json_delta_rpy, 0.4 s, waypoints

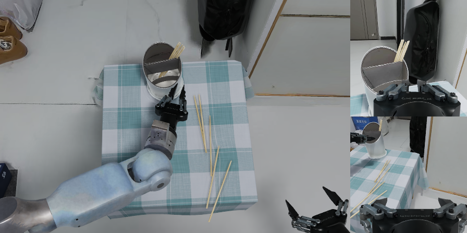R 302 -320 172, 77 24 -59, 29 -96 -1, 103. L 630 -17 144, 90 -28 -33, -29 -96 1, 18. Camera 174 17 1129, 35 -1 -94, -4 -100 0

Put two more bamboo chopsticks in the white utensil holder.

{"left": {"position": {"x": -33.3, "y": -47.9, "z": -67.1}, "rotation": {"roll": 6.0, "pitch": 24.9, "yaw": 12.0}, "grip": 0.23}}
